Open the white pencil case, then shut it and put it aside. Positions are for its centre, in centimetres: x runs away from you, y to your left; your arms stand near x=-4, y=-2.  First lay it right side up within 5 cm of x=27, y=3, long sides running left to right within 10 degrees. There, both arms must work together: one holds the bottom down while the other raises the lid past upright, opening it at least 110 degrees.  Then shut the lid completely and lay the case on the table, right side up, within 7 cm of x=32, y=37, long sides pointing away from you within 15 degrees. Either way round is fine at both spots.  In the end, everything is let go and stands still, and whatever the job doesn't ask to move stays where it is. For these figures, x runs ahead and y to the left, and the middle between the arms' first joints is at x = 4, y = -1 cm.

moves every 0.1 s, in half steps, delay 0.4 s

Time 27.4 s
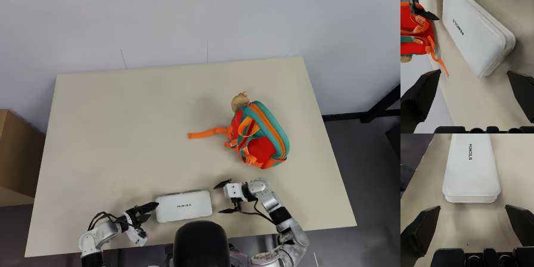C566 R520746292416552485483502599081e576714256 L464738284570556545454583467080e435710224

L499496504
L499496504
L499496504
L499496504
L499496504
R491510498 L503514503503502500500
R483520495 L510532501505504497500
R477524493500502497500 L515540498503504497500
R477522493 L515536495500502497500
R477514493 L515518498
R475510492 L518508500501502499500e501502496
R484506494 L523506501e500498494
R491504495 L528506501500502500500
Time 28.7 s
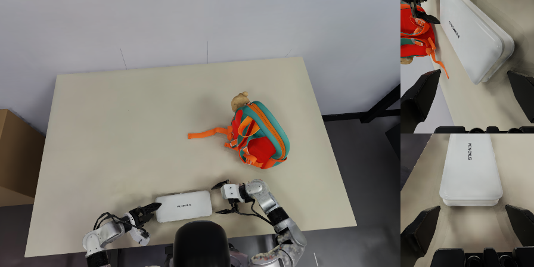C566 R517748292416552486484501599081e575716256 L466742284571553546456585470080e437714225

R496504496 L531504504
R497504497 L531502504
R497502497 L533500502
R496502496 L525502498
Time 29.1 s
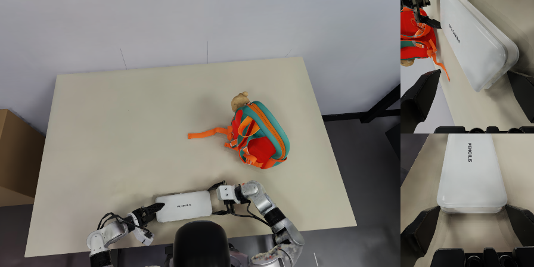C566 R514749291416552486485502599081e574717256 L469743285572551546457586472080e438715225

R496502496 L518496497502504494489
R496502496 L511492496508504491489
R496500496 L511486496517504483481
R496500496 L507482498524504479486
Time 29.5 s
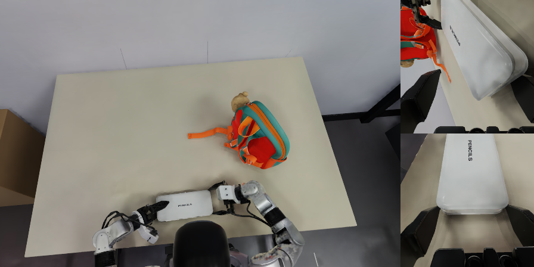C566 R514749292416553487485502599081e574717256 L473743286571552547456585472080e439716225

R494500495 L505482497527504478480
R494500495 L498488496526504483487e513512498
R496500496 L501488496522504484487e504502496
R496502496 L498496496515504489492
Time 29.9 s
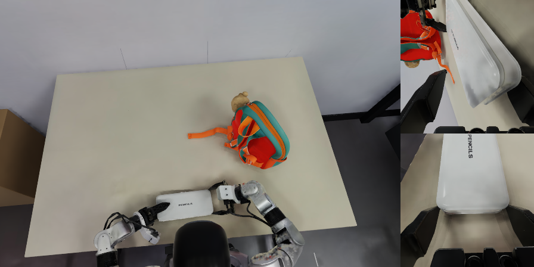C566 R514749292416553487486502599081e574716256 L475742286575545549461589477062e441718224

R496502496 L501496499508502494471
R496502496 L501500499504502498475
R497502497 L504500498501502499481
R497502497 L504500498501502499481
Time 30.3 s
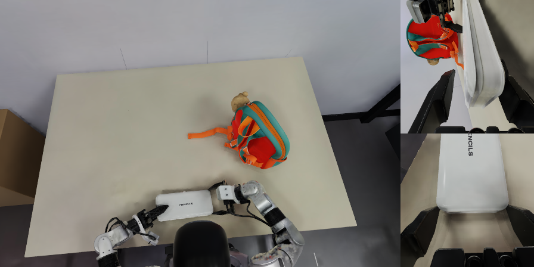C566 R514749292416553487485502599081e574717256 L475739285580528553472596492042e444721224

R497502497 L504498498501502499481
R497502497 L504498498
R498502496 L504498498
R498502496 L504498498
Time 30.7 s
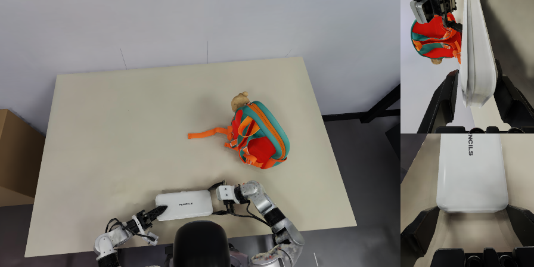C566 R514749292416553487485502599081e574717256 L475739285580526553473596494035e444721224

L504498498
L504498498
L503498500
L503498500
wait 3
R516498500 L503492500
R530494502 L500484500501500496490
R544484504 L490478499501500490490
R549476508 L477478499502500486490e474472499
R547462504 L458480505501482487490e476470482
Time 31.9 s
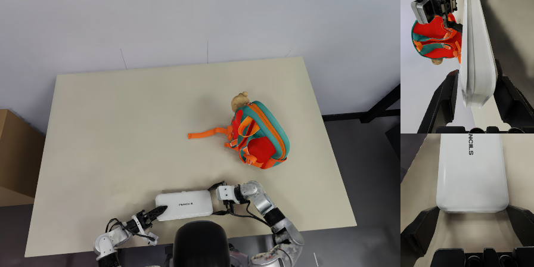C566 R514749291416553486485501599081e574716256 L475739285581525553473596494035e444721224

R544452499 L444488515501466493490
R528462501 L435486520504456493490
R513480501 L422484522506454500490
R504492504 L418488518504452501490
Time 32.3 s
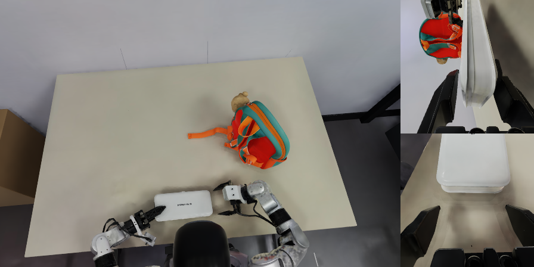C566 R521747291417553485483502599081e577714255 L473736285582521553478597495035e442719223

R506496505 L415490515503452503490
R507496507 L417490512503452503490
R506498505 L418490511503452503490
R506498505 L422490506501452501490
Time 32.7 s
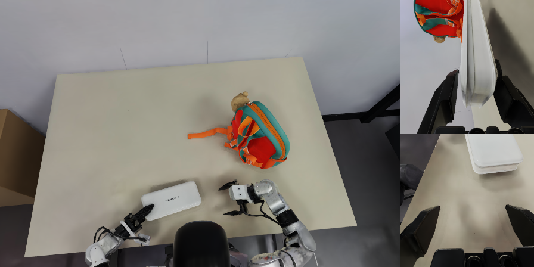C566 R524742290416553485483501599081e580712254 L462736286568520570483598489035e441717217

R507498507 L421490505500452503490
R507498507 L422490501500452503490
R507498507e507488504 L423492499500452503490
R507498507e507488504 L425492498502452504490
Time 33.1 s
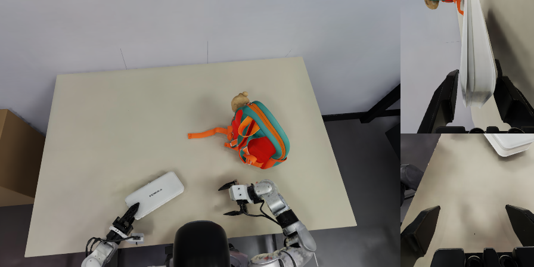C566 R524742290416552485483501599081e580712253 L450736288547520586486598485035e444717212

R505498507 L427496495500452503490
R502496507 L427496492500454503490
R503496508 L427498489497454503490
R505498507 L428500487497452503490
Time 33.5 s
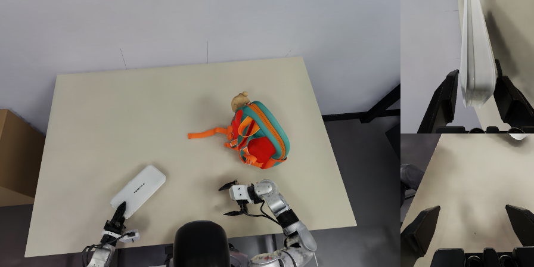C566 R525742290416553484483502598081e580711254 L438735288522520595490598481035e449719208

R506498508 L430500486499452504490
R506496508 L431502484498452506490
R506496508 L431504482495454506490
R506496508 L431506479495454503490
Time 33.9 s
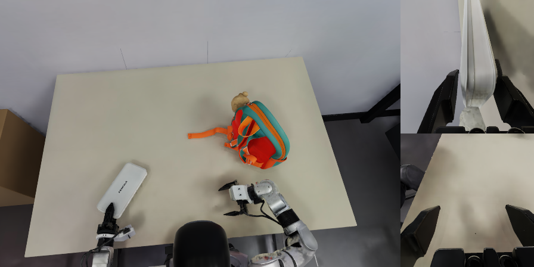C566 R524742290416552484483502598081e581711254 L427736287495521598495598478035e454721207

R506498508 L432508477495452503490
R506498508 L454510483493468505490
R506498508 L475512489490484505490e500500500
R506498508 L488510495490496505490
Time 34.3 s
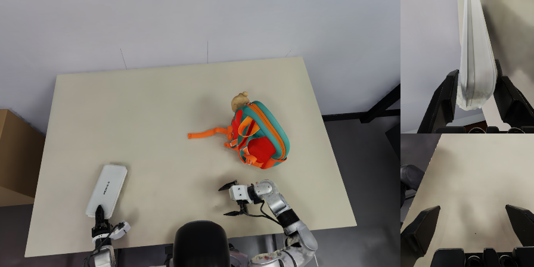C566 R524742290416552484483502599081e581711254 L416737286469522593501597477035e459725208

R506498508 L496514499492498503490
R506496508 L497512497493498502516
R503496505 L497508497495498503516
R503496505 L497512495488498495521
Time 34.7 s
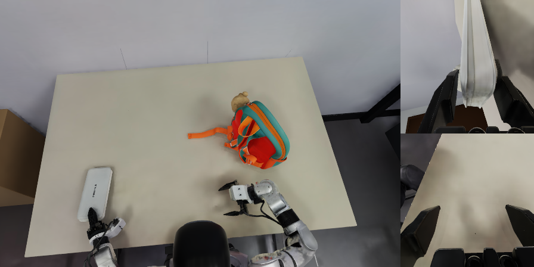C566 R524742290416552484483502599081e581711254 L410739284454524586505597476035e461727210

R502498504 L496514496482498487510
R502498504 L496514496479498484511
R502498504 L496506499483498483507
R502498504 L493506496482496484500
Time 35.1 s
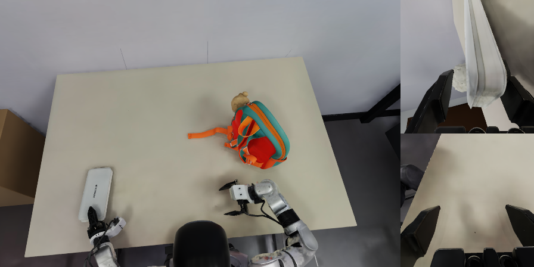C566 R525742290416552485483502599081e581711254 L409740284454526585505596474050e461727211

R502498504 L493506496481496483500
R502498504 L493506496481496483507
R502498504 L494506495480496480507
L497502482487496488515
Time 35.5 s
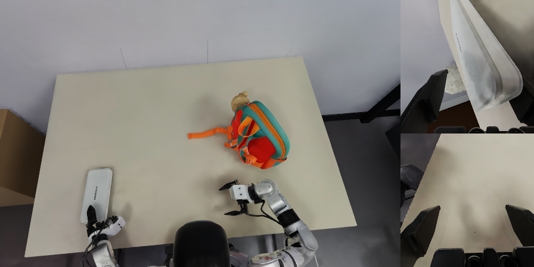C566 R525742290416552485484502599081e581711254 L409743284457539581514592463063e458726211

L501500466491498495512
L505498443496498499507
L506498430
L504496445
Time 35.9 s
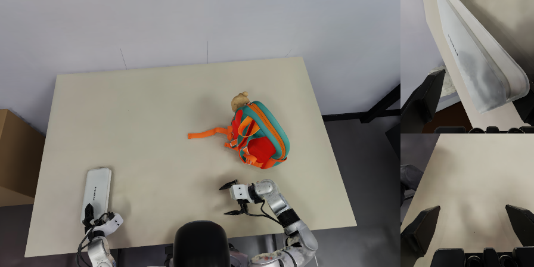C566 R525742290416552485484502599081e581710254 L409744284461551576524586455071e456726213

Re504492504 L504490456501498501500
Re504492504 L505484464506500505500
L505478464507500507500
R497502495 L504478471507500507500
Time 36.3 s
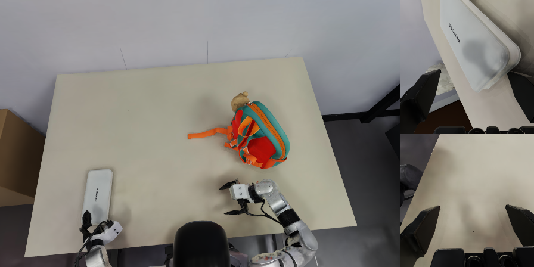C566 R525742291416553486484502599081e581710254 L409743276461552576526585454080e458724207

L503482476506500505500
L503486479
L502486480502500504500
L502488480502498504500
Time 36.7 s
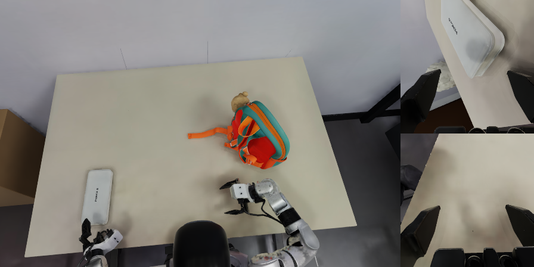C566 R525742291416553486485502599081e581709254 L411741270460549577525587457080e461722203

L500488479
L499490480502498504500
L499494486
L498498490
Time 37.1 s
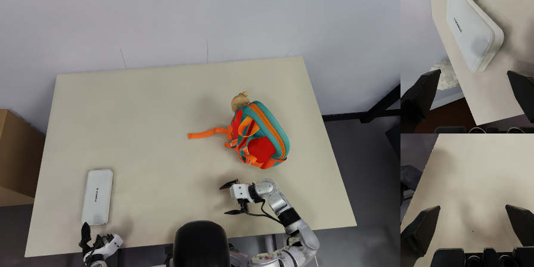C566 R525742291416553486485502599081e581709254 L412739268459546579523589460080e463721200

L498500490
L495500490
L495500490
L495500490
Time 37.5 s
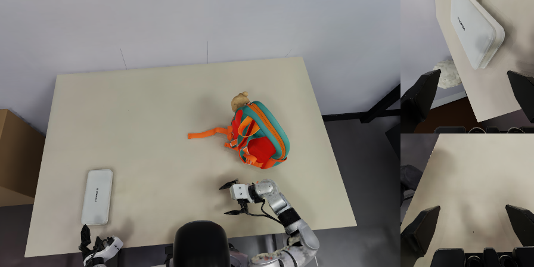C566 R525742291416553486484502599081e581709254 L412737266458543580522590463080e465720199

L497500492
L497500492
L498500493
L498500493
L498500493
L497500495
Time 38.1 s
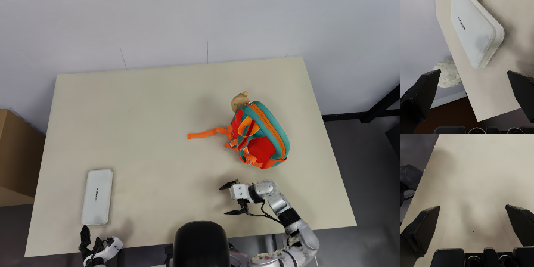C566 R525742291416553486484502599081e581709254 L412737266458543580522590463080e465720199

L497500495
L497500495
L498500496
L498500496
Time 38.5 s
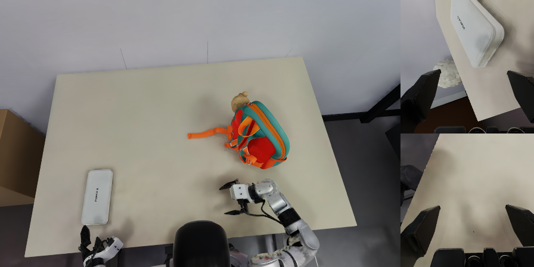C566 R525742291416553486484502599081e581709254 L412737266458543580522590463080e465720199

L497500495
L498500496
L498500496
L498500496
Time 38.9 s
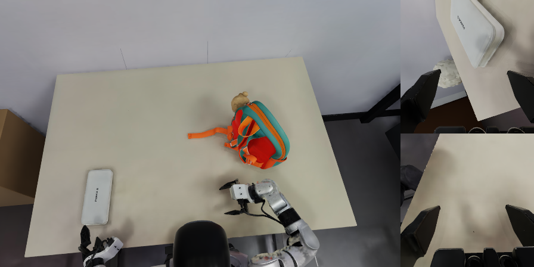C566 R525742291416553486484502599081e581709254 L412737266458543580522590463080e465720199

L498500496
L500500494
L500500494
L498500496
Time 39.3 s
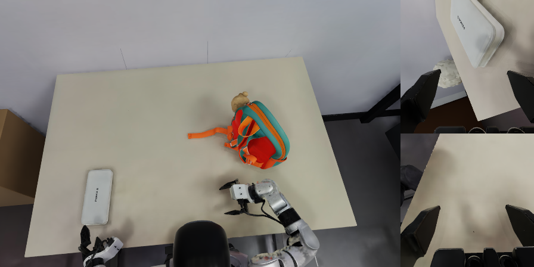C566 R525742291416553486484502599081e581709254 L412737266458543580522590463080e465720199

L497502495
L498502493
L498502493
L497502495
L497502495
done
